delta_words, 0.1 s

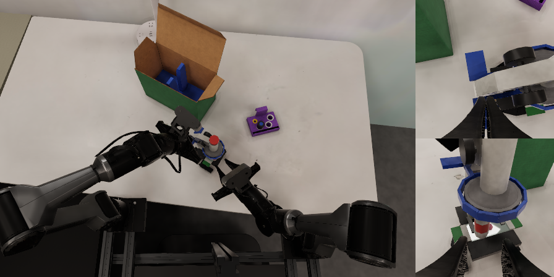R 49 778 192, -51 42 75, 82 -1 57, 29. L -52 728 262, 36 85 39, 73 0 -68, 0. Camera 878, 0 94 34, 100 0 0

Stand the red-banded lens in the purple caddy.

R left 4 up 4 away 1 tipleft 1 close 1 L left 2 down 1 tipaway 0
